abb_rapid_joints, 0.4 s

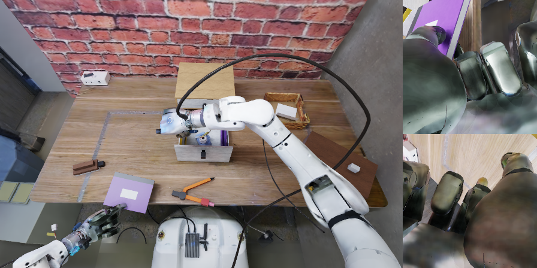R joints -9 -25 -47 -92 -57 46 27, 532 114 209, 9 21 -97, -22 -95 -22, 31, tips 41 -140 240, 43 -181 240, 32 -140 150, 53 -143 143, 67 -149 120. L joints 112 35 -27 -119 -68 40 -9, 305 289 62, 58 -81 1, 18 11 -98, 9, tips -3 156 233, -4 176 232, 4 149 142, 22 154 133, 41 162 118. Camera 148 3 833, 52 0 -85, 1 -100 0
T_ROB_R: MoveAbsJ [-9.2,-25.1,-47.3,-92.0,-56.9,46.1,27.0], vmax, fine, tool0;
T_ROB_R: g_MoveTo 31.2;
T_ROB_R: Set_thumb [41.4,-140.1,240.1];
T_ROB_R: Set_index [42.5,-180.5,240.4];
T_ROB_R: Set_middle [31.6,-140.0,149.7];
T_ROB_R: Set_ring [53.2,-143.5,142.6];
T_ROB_R: Set_little [67.0,-149.1,119.7];
T_ROB_L: MoveAbsJ [112.1,35.3,-27.2,-119.4,-67.6,39.6,-8.7], vmax, fine, tool0;
T_ROB_L: g_MoveTo 8.8;
T_ROB_L: Set_thumb [-2.7,155.8,232.7];
T_ROB_L: Set_index [-3.6,175.5,231.9];
T_ROB_L: Set_middle [4.0,149.4,142.2];
T_ROB_L: Set_ring [22.1,153.6,132.6];
T_ROB_L: Set_little [41.0,161.7,117.7];

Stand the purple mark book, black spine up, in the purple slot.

T_ROB_R: MoveAbsJ [-18.0,-17.9,-43.3,-101.9,-41.3,20.4,48.8], vmax, fine, tool0;
T_ROB_R: g_MoveTo 37.9;
T_ROB_R: Set_thumb [41.2,-139.2,240.4];
T_ROB_R: Set_index [42.2,-182.7,241.1];
T_ROB_L: MoveAbsJ [115.1,26.7,-19.1,-127.1,-43.5,16.5,-1.3], vmax, fine, tool0;
T_ROB_L: g_MoveTo 0.0;
T_ROB_L: Set_thumb [-2.7,155.5,232.8];
T_ROB_L: Set_index [-3.5,175.1,231.7];
